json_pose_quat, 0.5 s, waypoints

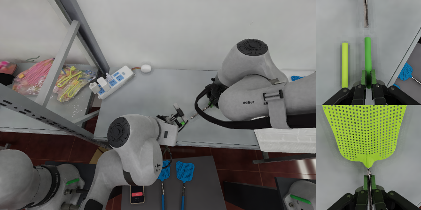R 365 -141 40, 1 -2 -100, -82 -58 0, 8. L 237 39 33, 28 -40 -87, -82 -58 0, 12. Camera 66 71 654, 42 6 -91, 7 -100 -3
{"right": {"position": [0.365, -0.141, 0.040], "rotation": [0.005, 0.888, -0.460, 0.008], "gripper": 0.008}, "left": {"position": [0.237, 0.039, 0.033], "rotation": [0.118, 0.859, -0.444, 0.226], "gripper": 0.012}}

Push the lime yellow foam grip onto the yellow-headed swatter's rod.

{"right": {"position": [0.399, -0.104, 0.022], "rotation": [0.005, 0.887, -0.462, 0.011], "gripper": 0.000}, "left": {"position": [0.238, 0.039, 0.018], "rotation": [0.118, 0.859, -0.443, 0.227], "gripper": 0.003}}
